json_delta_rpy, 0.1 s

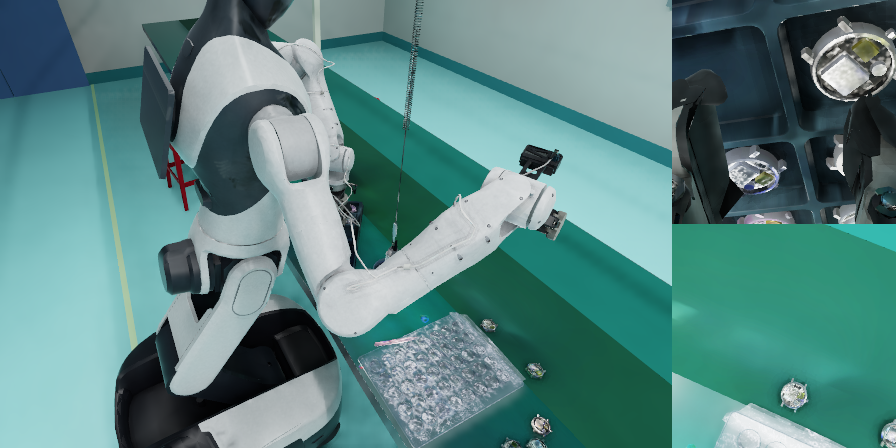R 453 -440 361, 73 32 -60, 40 -92 0, 120. L 264 83 43, -1 -1 -100, -70 71 0, 44. Camera -228 -853 886, 36 69 -62, 88 -47 0

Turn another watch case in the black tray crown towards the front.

{"left": {"position": {"x": 6.7, "y": 2.8, "z": 0.1}, "rotation": {"roll": -0.2, "pitch": 0.1, "yaw": -1.8}}}
